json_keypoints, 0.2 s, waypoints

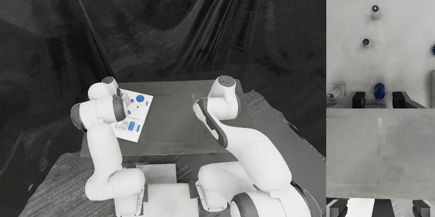R 334 -243 317, 2 1 -100, -1 -100 -1, 78. L 594 332 32, 0 0 -100, -33 -94 0, 32. Camera -95 38 1197, 47 -3 -88, -7 -100 -1
{"right": {"points": [332.5, -244.1, 436.5, 335.1, -193.9, 317.1, 333.8, -291.6, 315.9]}, "left": {"points": [594.3, 332.1, 152.2, 585.6, 307.6, 32.2, 602.7, 356.3, 32.1]}}

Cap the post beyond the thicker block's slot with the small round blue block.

{"right": {"points": [332.5, -244.1, 436.5, 335.1, -193.8, 317.1, 333.8, -291.8, 315.9]}, "left": {"points": [596.4, 330.2, 143.2, 587.8, 306.4, 23.1, 604.8, 354.9, 23.3]}}
